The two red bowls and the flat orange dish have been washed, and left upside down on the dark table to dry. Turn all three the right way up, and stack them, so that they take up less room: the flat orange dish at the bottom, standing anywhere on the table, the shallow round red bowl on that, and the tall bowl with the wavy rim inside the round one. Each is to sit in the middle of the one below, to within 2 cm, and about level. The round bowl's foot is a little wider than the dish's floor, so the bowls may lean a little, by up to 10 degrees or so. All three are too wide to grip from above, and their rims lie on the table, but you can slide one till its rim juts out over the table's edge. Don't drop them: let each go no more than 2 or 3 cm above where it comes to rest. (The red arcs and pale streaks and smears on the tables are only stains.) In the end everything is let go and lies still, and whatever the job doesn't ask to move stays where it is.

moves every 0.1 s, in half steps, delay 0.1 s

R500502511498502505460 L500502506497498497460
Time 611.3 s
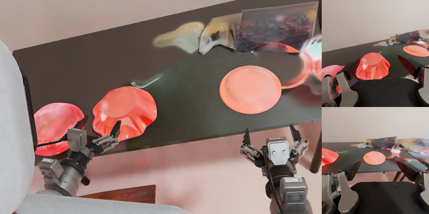C552 R526674355503526596600500496101e518652192 L418670376528522594596502471100e358648224

R498504522497504508460 L499502513495494491460
R498504544493508516460e519536548 L499500530490490485460
R495510560490512523460e522546569 L499502541485486478460
R492506574489512526460 L498498550484484476460
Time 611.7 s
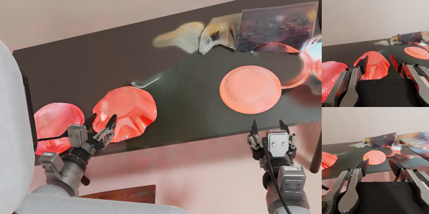C552 R526676363506532594599511490050e518657199 L418672381524527593597490478049e363653227

R491508576489512528460 L496500551484484474460
R496500551496508517466e516532563 L497496536492490484466
R498502550494508517479e527526563 L495496536492488484480
R496512562487510522493 L494504541483486479494e517530555
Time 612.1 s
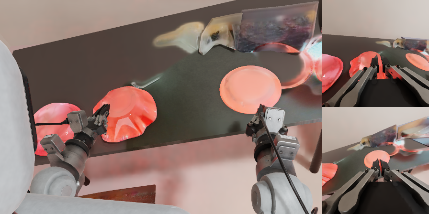C552 R525678374507540591595525481000e518666215 L417673388520534592596475488000e371661234

R494500552494508517500 L496496534490490485500e492516550
R495502553494508517500e502522570 L500496534490490487500
R498516561488512524500e503522589 L503506540485486478500
R497502553493506516500 L500496534492490484500e501516551
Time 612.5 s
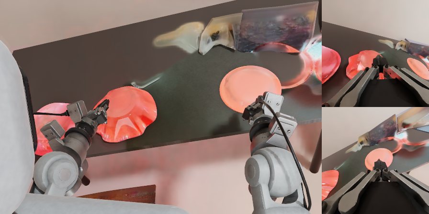C552 R525680385507548587588538472000e515671229 L417674395517541590592461500000e374666243

R494504552494508517500 L493496537490488485500e486510557
R496514562488512524500 L499506541484488481500
R497504553492508518500e511506571 L505496535490492485500
R503502552492510518500e525500570 L497496536490488485500e503508552
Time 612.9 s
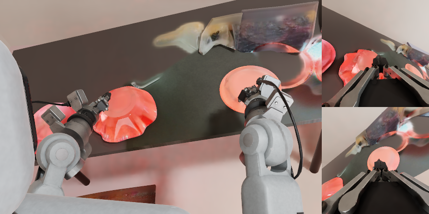C552 R523681395505553584580548465000e511674245 L417674402515547587587452511000e378669254

R502514561487512522500 L494504541485486478500e503508568
R492504552494506517500 L499498535490492487500
R501508551491508516500e507494568 L497500536490490487500
R502520559485512521500e509488584 L496504540486486480500e508502565
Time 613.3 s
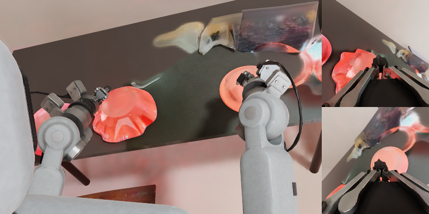C552 R523684404503560580571555456000e512673260 L416676408514553583579443523000e380671264

R500506554491508514500 L497500536490488485500e482494559
R494512552487508511500 L493504537486490492500
R499526558482510514500e511474588 L503516540480488488500
R494514556485506512500e532474576 L502504538485490489500e495490569
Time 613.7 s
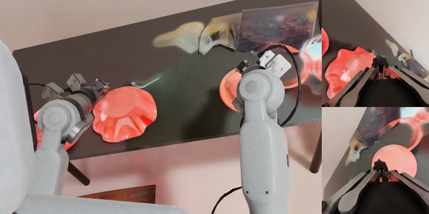C552 R522687416501568573561558446000e512670274 L416678415513561578570439536000e381670276

R505522552481506505500 L498510539482490492500e476480576
R498530556477508507500 L491518542478490498500
R492522557481506507500e519458583 L501514542481492496500
R497520546483506507500e535458568 L501512536484492498500e493478565
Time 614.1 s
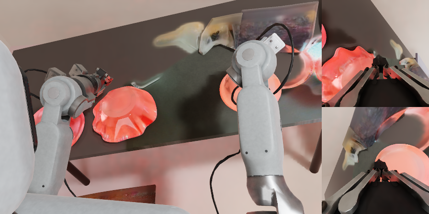C552 R521691426500577564555553436000e515663290 L415681422510571570565442549000e381668291

R507522536483504500500 L501514530486492497500e482474559
R500516532487502501500 L496510527489494500500
R496514527491502504500e524468540 L501510519489496498500
R495514521491502504500e534470532 L502508516490496497500
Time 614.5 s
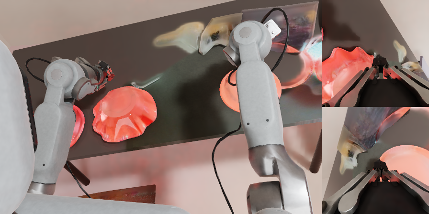C552 R520694433499583556552549430000e519657300 L415683426508577563561446558000e381664300

R509508512493502498500 L502504512e484484525
R504506511496502500500 L502504510496498500500e476484522
R500508511494502500500e527476520 L497504510494498502500
R497508514494502502500e533470524 L500502511496498500500
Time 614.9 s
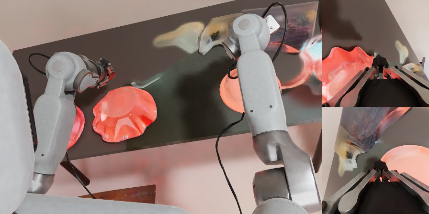C552 R521696435499585553550546427000e523652305 L415684428507579560560448561000e380662305

R508506514495502498500 L500504511495498498500
R504506511 L501504508e488486518
R498502507e515484511 L502500506e485488512
R497500503e517488506
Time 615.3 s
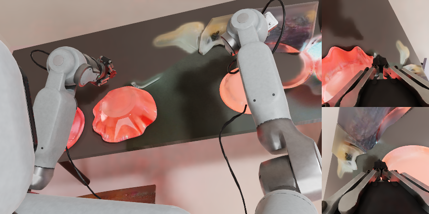C552 R521697437499586551550544425000e526649308 L414685430507581559559449563000e379660307

R504500500
hold
hold
hold
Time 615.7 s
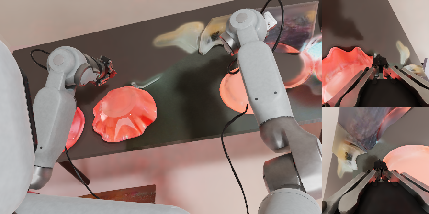C552 R521697437500586551550544425000e528648308 L415685430508581559559449563000e379660307

R502510499 L500508500
R502520499 L500516500
R505540490e520498492 L499532496
R504554483e526502485 L499546492
R509548462 L500548483e484506481
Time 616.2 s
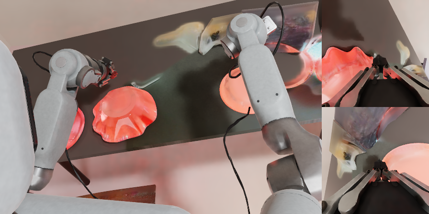C552 R522703437500586551550545426000e530649305 L415689430508580559559448562000e378660306

R501532448 L501544474e482506477
R501512437 L501532463
R501504426 L502524456
R503508419e537526436 L503512447
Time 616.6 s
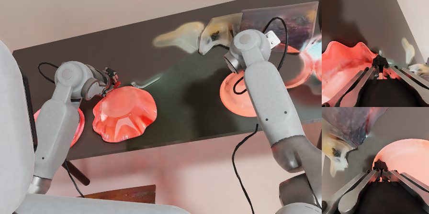C552 R522705426500586552550545426000e536654296 L416695424508580559559448562000e375662300

R502510418e539522435 L502508439
R502512418 L500508434
R500514416 L498508434
R500516429 L499508438
